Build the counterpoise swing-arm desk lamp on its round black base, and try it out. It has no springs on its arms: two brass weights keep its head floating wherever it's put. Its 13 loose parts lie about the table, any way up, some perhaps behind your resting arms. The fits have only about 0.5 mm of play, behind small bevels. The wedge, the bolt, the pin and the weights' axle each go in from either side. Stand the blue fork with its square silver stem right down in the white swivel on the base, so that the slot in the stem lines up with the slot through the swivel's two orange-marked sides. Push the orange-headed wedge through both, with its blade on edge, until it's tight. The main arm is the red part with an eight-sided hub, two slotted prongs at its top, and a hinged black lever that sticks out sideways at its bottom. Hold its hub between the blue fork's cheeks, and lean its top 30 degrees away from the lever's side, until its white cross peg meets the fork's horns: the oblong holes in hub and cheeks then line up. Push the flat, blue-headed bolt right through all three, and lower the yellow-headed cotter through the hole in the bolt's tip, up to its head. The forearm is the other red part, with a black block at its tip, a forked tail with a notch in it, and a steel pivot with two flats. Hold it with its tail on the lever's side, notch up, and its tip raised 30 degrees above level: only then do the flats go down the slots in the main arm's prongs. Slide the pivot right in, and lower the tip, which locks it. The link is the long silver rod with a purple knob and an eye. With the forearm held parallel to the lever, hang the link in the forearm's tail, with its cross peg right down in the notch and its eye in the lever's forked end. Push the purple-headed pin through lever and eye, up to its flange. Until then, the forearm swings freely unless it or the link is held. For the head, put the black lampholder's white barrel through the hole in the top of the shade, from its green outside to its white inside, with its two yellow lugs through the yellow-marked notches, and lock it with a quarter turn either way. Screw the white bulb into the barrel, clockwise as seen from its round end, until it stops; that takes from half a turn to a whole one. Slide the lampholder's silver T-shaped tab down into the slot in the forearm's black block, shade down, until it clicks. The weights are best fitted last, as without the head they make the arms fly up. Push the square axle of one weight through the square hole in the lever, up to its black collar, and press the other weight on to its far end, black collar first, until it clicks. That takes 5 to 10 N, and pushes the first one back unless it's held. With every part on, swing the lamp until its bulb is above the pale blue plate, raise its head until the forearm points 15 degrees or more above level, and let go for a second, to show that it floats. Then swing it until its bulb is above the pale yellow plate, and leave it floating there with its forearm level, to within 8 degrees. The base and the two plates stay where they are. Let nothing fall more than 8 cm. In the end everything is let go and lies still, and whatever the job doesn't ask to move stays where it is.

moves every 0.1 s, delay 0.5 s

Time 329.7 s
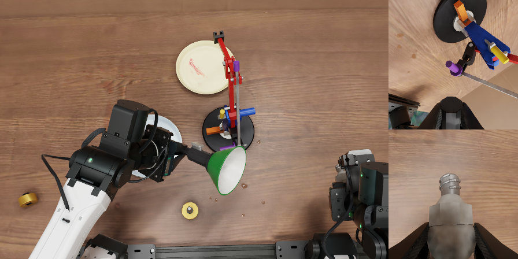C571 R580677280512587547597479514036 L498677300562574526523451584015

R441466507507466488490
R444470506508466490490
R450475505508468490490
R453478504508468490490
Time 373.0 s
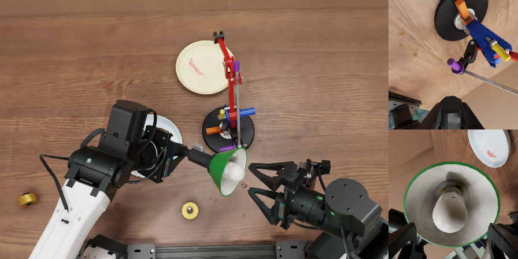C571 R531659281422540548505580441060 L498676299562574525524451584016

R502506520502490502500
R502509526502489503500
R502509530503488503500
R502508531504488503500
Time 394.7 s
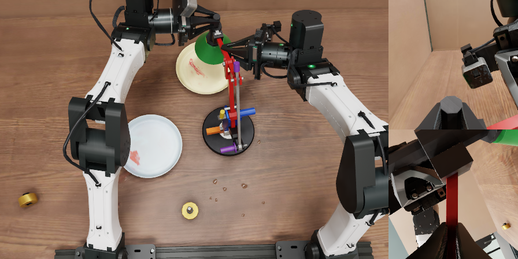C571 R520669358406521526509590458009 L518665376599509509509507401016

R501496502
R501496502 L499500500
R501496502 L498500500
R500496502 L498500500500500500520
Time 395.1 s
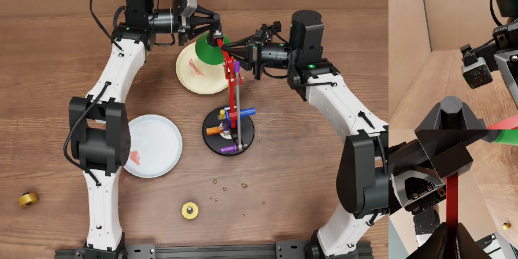C571 R520669358406522527509590457009 L518665376599509509508507401016

R501496502 L499500499500500500520
R501496501 L500500499500500500515
R500496501
R500496501
R500496501 L500501502
R500496501502500500540
R500496501502500500540
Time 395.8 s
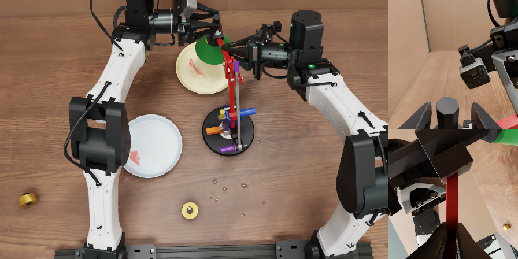C571 R520669359406522527509590457009 L518665375599509507507507400034

R500494501502500501525
R500494502
R500494502
R500494501
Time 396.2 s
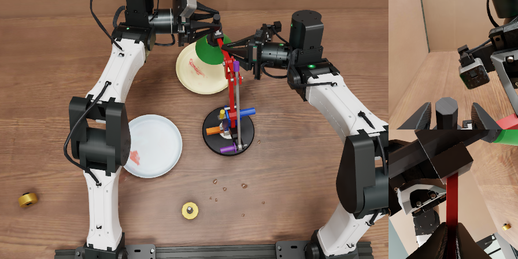C571 R520670359406522527509590457022 L518665375599508507507506400034

R510493498
R521491494
R530489491 L491500499
R533484487 L483499499
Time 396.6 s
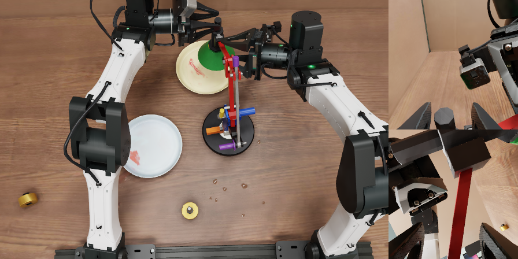C571 R520670359406522527509591459047 L518665375599509508507506400034

R520478487505497501500 L475498498
R507477488507496501500 L468495497
R499480490507496501500 L467491495505501499500
R498482491506496501500 L470487493507502499500
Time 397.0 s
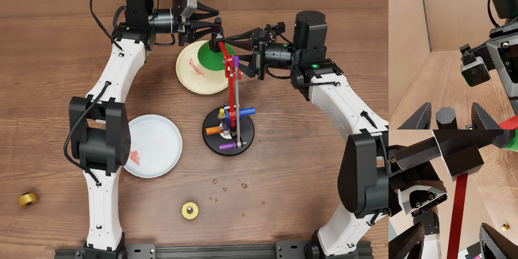C571 R525672359407523528508588454047 L518665375599509508508506401034

R498482492505497501500 L481484493508503499500
R498482492505497501500 L490479494510504498500
R498484494505498501500 L496476495512504498500
R499490496503498501500 L497480495509503498500
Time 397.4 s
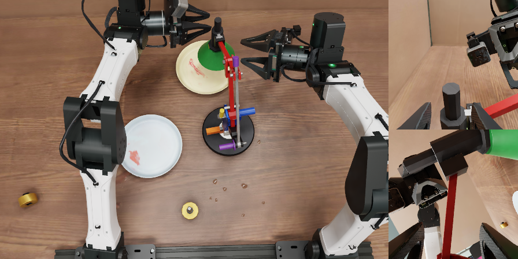C571 R531671358407524529508588454047 L510669376599511510510500401034

R500497499 L497482495507503498500
L497483496506502498500
L497483496506502498500
L497485497504501499500
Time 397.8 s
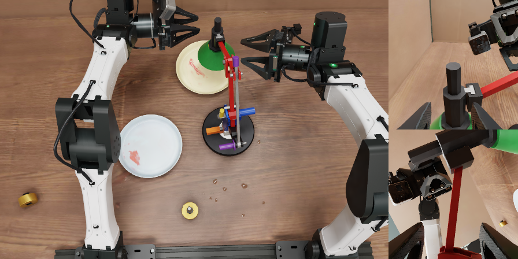C571 R531667356406522528509590457047 L506669376599511510510500400034

L497487497
L498489498
L500492499
L500496500
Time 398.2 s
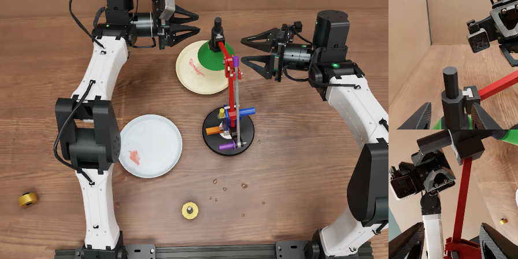C571 R530666356406521527509591459047 L506668375599510508508504400034

hold
L500502501
L500503501
L500503501
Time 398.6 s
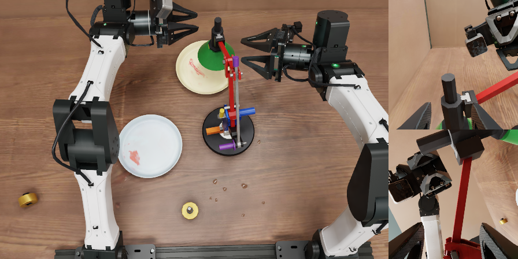C571 R530666355406521527509591458047 L505665374599509508507506400034

L500503501
L500503501
L500502501
L500502501
R500502501 L500502501
R500502501 L500503501
R500502501 L500503501
